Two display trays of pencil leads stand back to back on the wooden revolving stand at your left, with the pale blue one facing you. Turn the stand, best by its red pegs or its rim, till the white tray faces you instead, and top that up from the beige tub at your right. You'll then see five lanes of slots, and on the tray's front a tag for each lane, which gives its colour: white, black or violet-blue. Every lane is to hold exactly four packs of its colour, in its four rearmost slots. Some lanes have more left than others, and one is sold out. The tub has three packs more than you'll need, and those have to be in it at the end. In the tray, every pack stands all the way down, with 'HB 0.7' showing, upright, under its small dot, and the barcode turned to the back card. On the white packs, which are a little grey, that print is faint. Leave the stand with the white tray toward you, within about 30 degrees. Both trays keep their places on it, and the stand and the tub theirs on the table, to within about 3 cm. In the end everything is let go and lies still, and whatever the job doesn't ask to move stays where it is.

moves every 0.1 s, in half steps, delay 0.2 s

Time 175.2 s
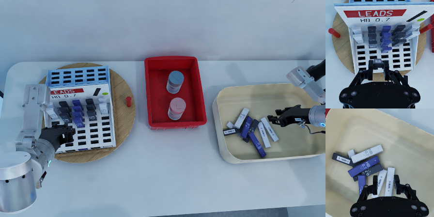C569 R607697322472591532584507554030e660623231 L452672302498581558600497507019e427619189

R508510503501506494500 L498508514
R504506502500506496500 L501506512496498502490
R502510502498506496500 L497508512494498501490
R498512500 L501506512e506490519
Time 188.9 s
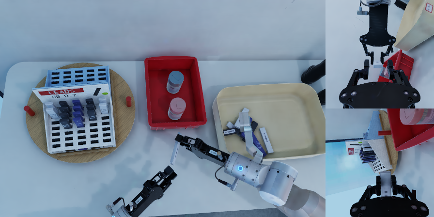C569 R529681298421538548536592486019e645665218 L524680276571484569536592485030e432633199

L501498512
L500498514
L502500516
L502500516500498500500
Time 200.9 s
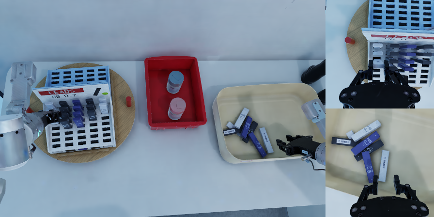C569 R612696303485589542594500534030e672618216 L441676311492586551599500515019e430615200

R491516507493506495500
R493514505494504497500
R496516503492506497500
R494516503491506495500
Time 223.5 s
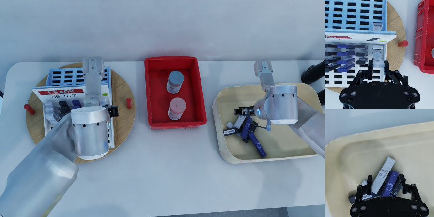C569 R590705327508596527600492499050e632629246 L476677316494586551599500512019e438617216

R500514500e494520497 L500510498e500518498
R498518498 L502514496
R500514500 L500512498
R500512500 L502510500
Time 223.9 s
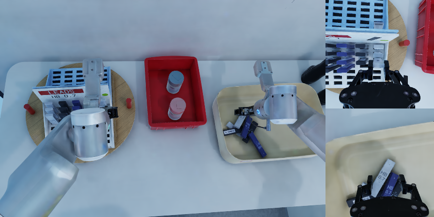C569 R590708327508596527600492499050e631631246 L476679316494586551599500512019e438619215

R500514500 L500512500
R500514498 L500512498
R502514498 L500514498
R500514500 L500516498
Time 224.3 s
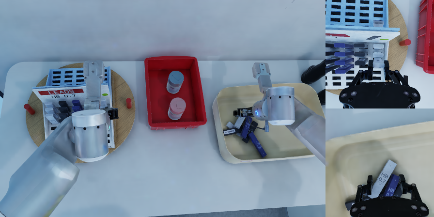C569 R590710327508596527600492499050e631633246 L476681316494586551599500511019e438619215

R500514500 L500516498
R500512500 L500514498e502518500
R502514500 L500514500e502518500
R502510500e498514496 L502516498
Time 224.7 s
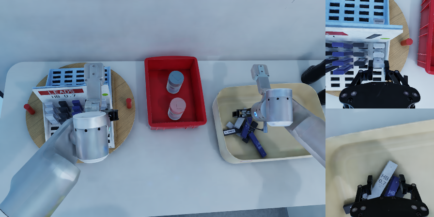C569 R590713327508596527600492499050e630634246 L476683316494586551599500512019e438621215

R500504498e498514496 L502516498
R496502498 L502514500
L500514498
L500510498
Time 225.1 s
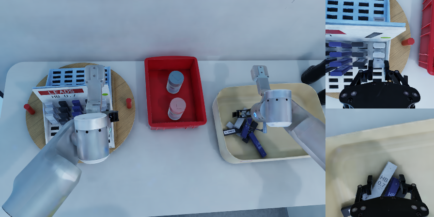C569 R591713327508596527600492498050e630635245 L476686316494586551599500512019e438623215

L500500500
hold
hold
hold
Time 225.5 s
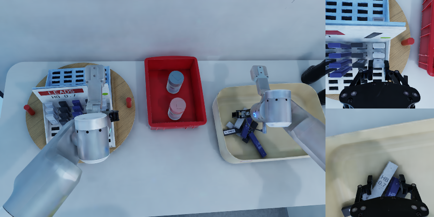C569 R591713327508596527600492498050e630635245 L476686316494586551599500512019e439623215

hold
R500502500 L500502500502500500514
R500504500 L500502500502500500508
R502504500 L500502498500500500506
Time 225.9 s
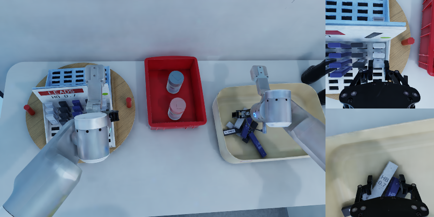C569 R591714327508596527600492499050e630636245 L476686316494586551599500512021e439623215

hold
R500502500500500500460
R500502500500500500460
R500502500500500500471
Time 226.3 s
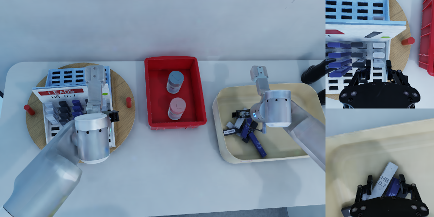C569 R591714328508596527600493499039e630636245 L476686316494586551599500512027e438623215

R500500500500500500488
R500500498500500500489
R500500498500500500489
R502500500
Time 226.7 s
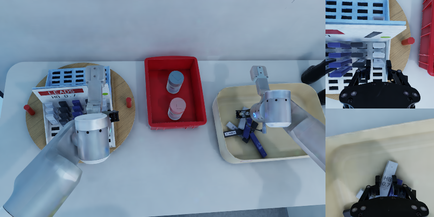C569 R591714328508596527600492499022e630636245 L476686316494586551599500512027e438623215

hold
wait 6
R498472498 L501482494
R499444494 L501466488
R490418499510494497490 L507446477506500497500
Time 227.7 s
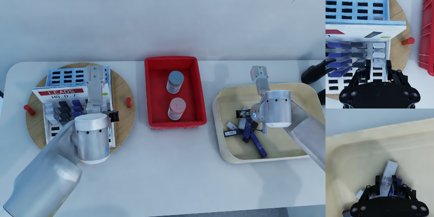C569 R591712326508596526600492498022e632634245 L476685315494586550599500512027e437622213

R486412500519488492490 L511440463513500493500
R480420498524482489490 L511442455515498492500
R480428498528478487490 L512448453513498490500
R480436496530476487490 L521460462512498487508
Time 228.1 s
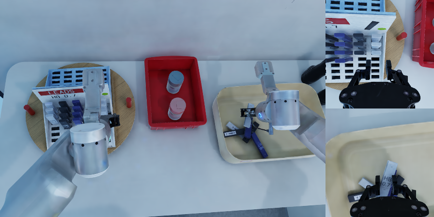C569 R589697326511591539599485506022e638631244 L479674307498582557599494512027e433620207

R479438493530476487490 L524468471510498487508
R475446491530478485490e527462493 L533480478508498485506
R471450488530478485490e521458496 L535486480508498483500
R469454488530476484490 L538494484506498483500
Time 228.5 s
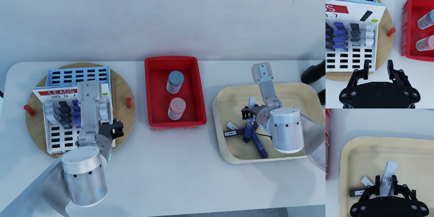C569 R585687325512582556596475515022e642628242 L483669302503578562598485514035e430619201

R465462486530476485490 L538498486504498482500
R458476479530476485490 L540500489504500482500
R457482475528476487490 L539500491504500482500
R451494468526476487490e493494505 L537500490504498482500
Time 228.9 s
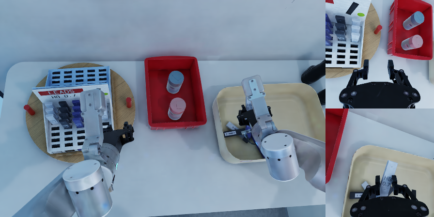C569 R578679322509564577588458524022e645624242 L492668300513574566595471514035e429620198

R451498470528478485490e487494508 L535500490504498484500
R445494471528476485490 L533502490504498484500e500518496
R443494469528476485490 L535502492504498484500e500520496
R446498467528478485490 L533504492502500484500
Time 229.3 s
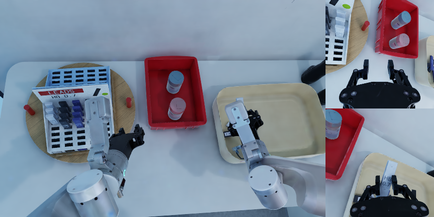C569 R570678318503548588580446527021e643625242 L498667298520570568591461514035e429621197

R444504467526476487490 L533502492502500486500
R446504467526476487490 L531500492504498486500
R451502470526478487490 L533500492504500486500
R451502470524478487490e484536500 L531502492502500484500
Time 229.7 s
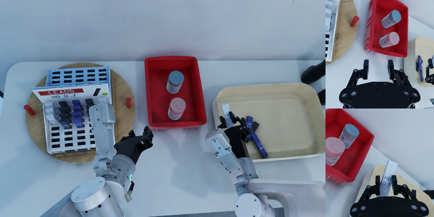C569 R561677313493529595569432526021e639628244 L504668297526566570586451515035e429624196

R453500472524480487490e489542495 L527502493502498484500
R459506473524480487490 L525502493504498484500
R461504475526478487490 L525500493504498484500e501520492
R462502477528478487490e495530493 L523502493502498484500e501522490
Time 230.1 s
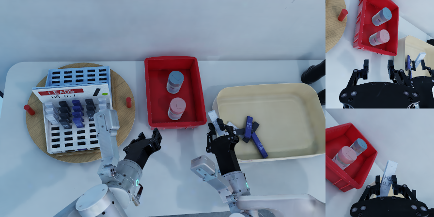C569 R552676307480512597558421522021e637633244 L510667296532561572580441514035e429626195

R464500480528478485490e499534490 L525504493502498482500
R472508481524480485490 L525504493504500482500
R476504485526480485490 L523502493504500482500
R474498485528478485490e503516492 L517504494504498482500
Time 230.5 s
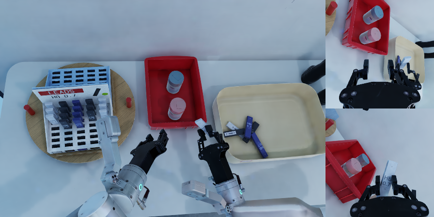C569 R544676303464494593545411512021e636637243 L515667295539553575571431512035e429628194

R475494487530478485490e509522489 L517504494502498482500
R485504490528482487490 L515506494502498482500
R483504490528480487490 L515504494504498482500
R479500489526478485490 L515506494502498484500e501520490
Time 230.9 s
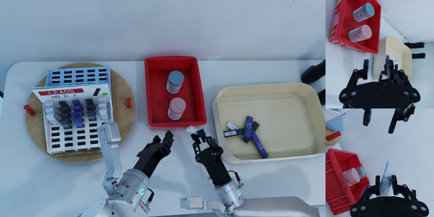C569 R540675300450481585536407500021e636639242 L518666295544546577562422511035e429630192

R481494494524482487490e509512491 L513506493502498486500e503522490
R484492496517488492490e516524484 L510502497501498490500
R496500498515492496490 L509504495501500492500
R491500493517488492490 L510498497503500490500
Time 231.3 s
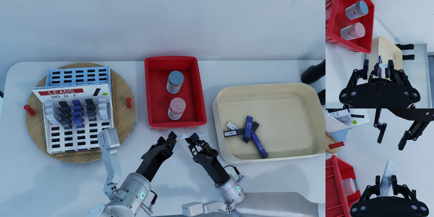C569 R536675298438473573528405489021e636639242 L520667294546541579555417511035e429632190

R491500495513490493490 L508502497501500492500
R488494497513490495490e507510493 L508502497499500492500
R485492494515488494490e509514491 L508500499501498492500
R496498500508496497490 L506502501e505518495
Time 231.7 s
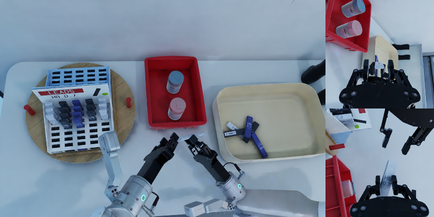C569 R534675297430469565525405481021e637640241 L522667293549537579550414510035e429634190

L504502498e503516494
L504502497
R498496500
R498496500
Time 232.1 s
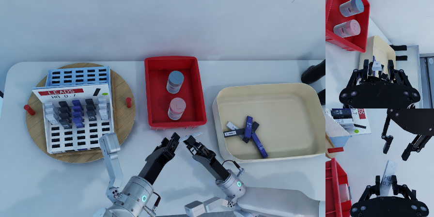C569 R534675297429468563523405478021e638642240 L522667293548535580548413510035e430636189

hold
hold
hold
hold
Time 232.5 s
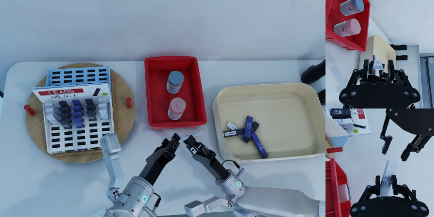C569 R534675297429468563524405478021e637642240 L522667293549535580548413509035e430636189

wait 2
L508506501502502498493
L514508502502502498493
L514514500502500498495
L508508501
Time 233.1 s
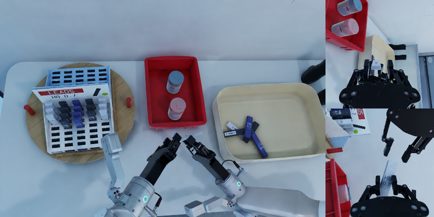C569 R533675297429468563524405478021e637642240 L524668293550534580547412507029e430637190

L508510501
L508510503
L510512501502500498500e508524499
L510512501e508526497
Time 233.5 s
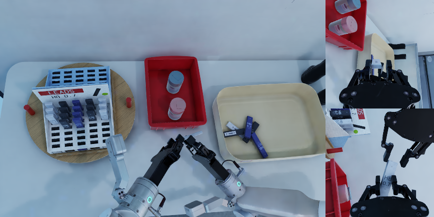C569 R533675297429468563524405478021e637642240 L526669293550533580547412507029e431639191

L506510499
L502504500
hold
L498500502500498500480
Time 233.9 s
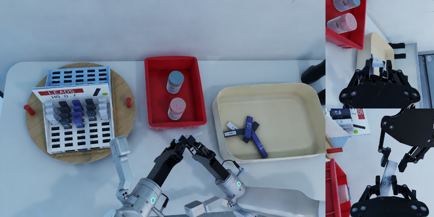C569 R533675297429468563524405478021e637642240 L528670293550532580546411506029e432642191

L498500502500498500481
L498500502502500500487
L500500500502500500491
L500500500500500500491
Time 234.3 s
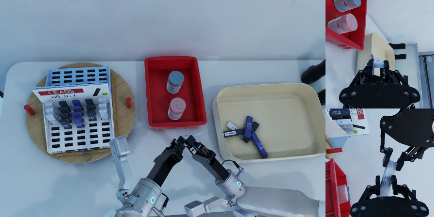C569 R533675297429467562524405478021e637642240 L528670293550532581546412506019e432642191

L500500500500500500491
hold
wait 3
R500502500500500500514
R500502500500500500511
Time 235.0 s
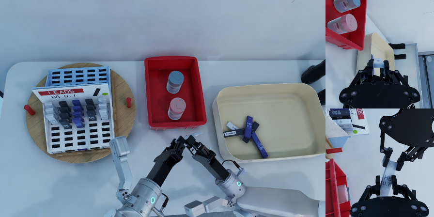C569 R533675297429467562524405478021e637642240 L527670293550532581546412506019e432642191

R500500500500500500508
hold
hold
hold
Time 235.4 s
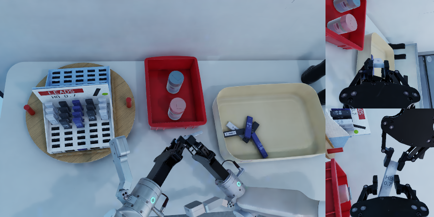C569 R533675297429468563524405478031e638642240 L527670293550531581546412506019e432641190

R522508483 L477490491
R543518463 L452480482500500502490
R538522468 L455484487
R541518479492502501500e546516465 L448494496496500514490
R553512482485504504500e558516457 L436500500491502521490
R554514488485508504500 L437494508496500520490
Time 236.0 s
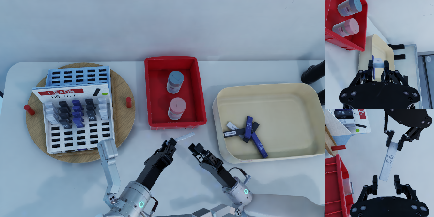C569 R540677291428468562524405479031e644643237 L520668290550535579549413507019e429634185

R551508496481508506500 L436494510498500520490
R556504505475510509500 L430500510495502526490
R545502508479508508500e541500465 L438496511496500520490
R545498508479508508500e543500461 L438494511496500520490
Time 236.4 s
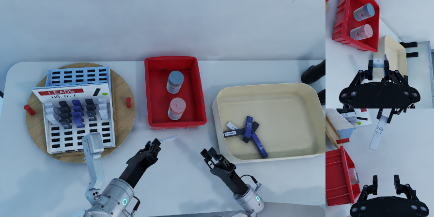C569 R551680290434475570528404492031e653643230 L507669291545546577563423509019e427628181

R557500509473512511500 L430500510493500523490
R543502507479510508500 L444494511498498518490
R543500507479508508500 L446494510498500518490
R555500511471510511500 L435500508493502523490
